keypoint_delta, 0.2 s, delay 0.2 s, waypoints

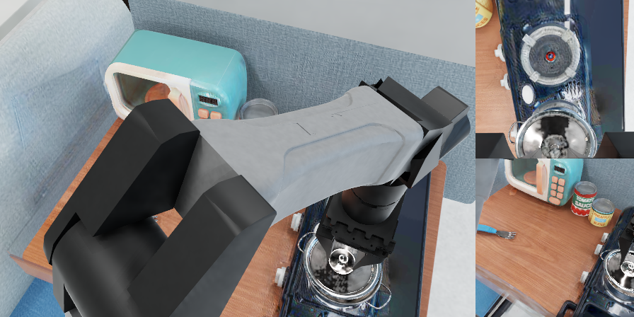R 134 546 242, 5 99 14, 91 1 -41, 31. Camera 649, 0 81 59, 100 0 0

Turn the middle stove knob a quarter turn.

R494470501506500496498500500
